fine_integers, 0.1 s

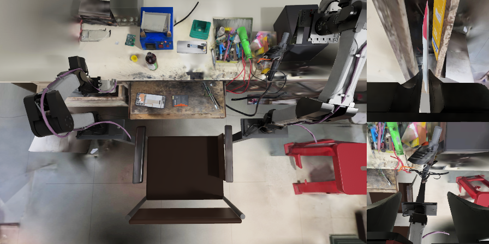R 269 -438 405, 48 2 -88, 2 -100 -2, 87. L 203 468 88, 17 0 -99, -99 -1 -17, 10. Camera -146 4 1058, 18 0 -98, -1 -100 0
26888,-43784,40486,-30247,-189,-7724,8692,20343,46776,8766,-21399,21229,-1838,1004

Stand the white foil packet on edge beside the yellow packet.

26895,-43780,40497,-30242,-175,-7734,8700,20374,46788,7787,-21367,21225,-1810,0
